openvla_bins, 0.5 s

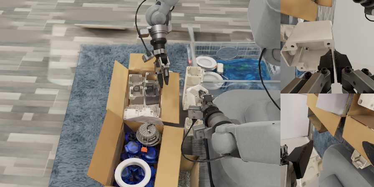R 98 -35 1275, 12 98 -12, -20 15 97, 76. L 229 -4 1176, -8 -49 87, -17 -85 -50, 3. Camera 1160, -1 -68 -74

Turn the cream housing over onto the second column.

91 155 147 177 148 142 191 131 137 144 104 134 81 0
